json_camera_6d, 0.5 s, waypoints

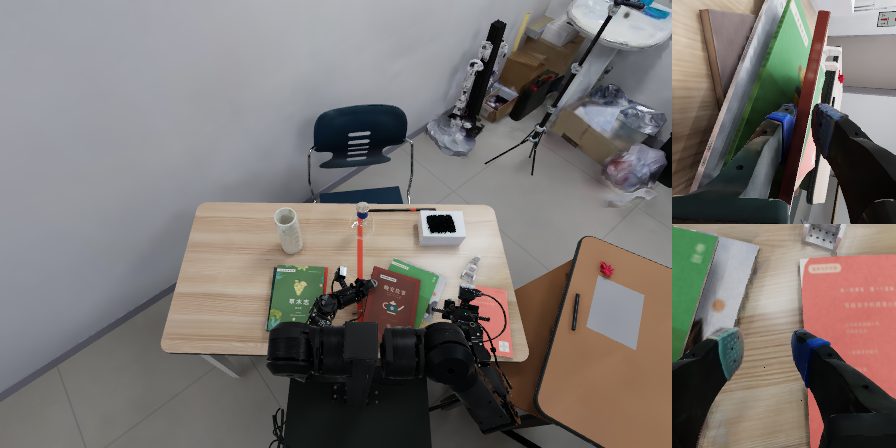R 383 250 1163, 15 -21 97, 98 16 -12, 31. L 127 199 1214, 81 -26 53, 33 -54 -77, 11. Camera 1218, -2 -53 -85
{"right": {"position": [0.383, 0.250, 1.163], "rotation": [0.133, -0.964, -0.230, 0.980, 0.163, -0.117], "gripper": 0.031}, "left": {"position": [0.127, 0.199, 1.214], "rotation": [-0.484, -0.800, 0.355, 0.332, -0.543, -0.771], "gripper": 0.011}}

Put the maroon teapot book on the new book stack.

{"right": {"position": [0.393, 0.246, 1.164], "rotation": [0.138, -0.963, -0.232, 0.977, 0.170, -0.128], "gripper": 0.030}, "left": {"position": [0.095, 0.162, 1.155], "rotation": [-0.491, -0.794, 0.360, 0.321, -0.548, -0.772], "gripper": 0.000}}
